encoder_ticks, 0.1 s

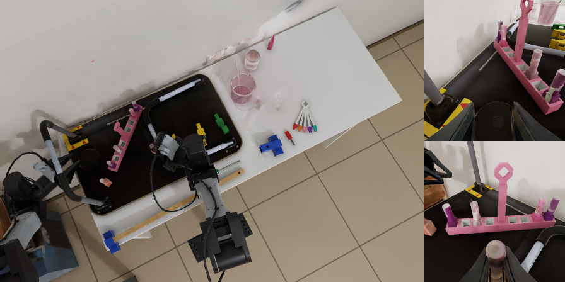R joints -10 77 27 21 -47 -21, 347 -185 138, 72 62 -32, 65 -76 0, 14. L joints -4 115 56 30 57 24, 441 74 99, 41 -88 -26, -91 -42 0, 36. Camera 15 -224 1249, 23 -12 -97, -45 -89 0
1939,2923,2361,2289,1514,1807,14,1997,3357,2684,2395,2700,2326,36

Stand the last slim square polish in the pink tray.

2030,2952,2372,2352,1578,1852,0,1997,3357,2684,2395,2700,2326,36
